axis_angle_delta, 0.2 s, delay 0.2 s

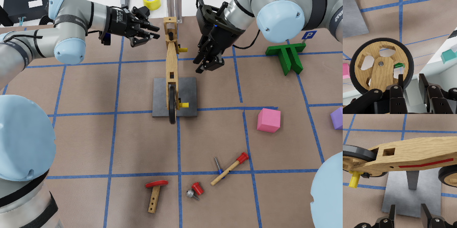R 609 -76 206, -15 49 -86, 99 14 -9, 36. L 755 62 202, 15 -83 -54, 97 1 24, 25. Camera 179 -17 801, 41 4 -91, -2 -100 -6

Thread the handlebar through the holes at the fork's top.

right position: -14.9 -3.9 -0.1; rotation: -0.85 -0.13 0.51 22.6; gripper: 3.7
left rotation: 0.70 0.00 0.71 0.1; gripper: 2.4
